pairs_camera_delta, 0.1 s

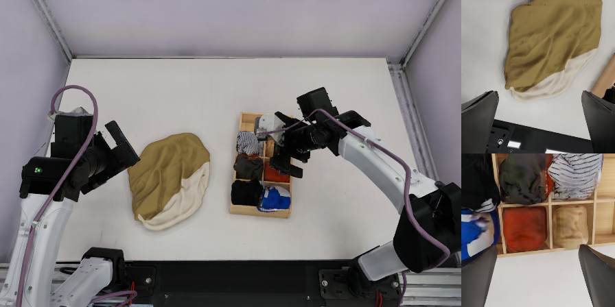R 133 3 933, -57 21 80, 13 -93 34, 85. L -260 25 824, -2 -17 99, 85 -52 -7, 86. Camera 947, 0 -50 -87

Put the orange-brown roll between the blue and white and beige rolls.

R: position x=+44 y=+4 z=-22 rotation rx=-0.4 ry=+0.9 rz=+7.9 grip=+2 | L: position x=+0 y=+0 z=+0 rotation rx=+0.1 ry=+0.0 rz=+0.1 grip=+1
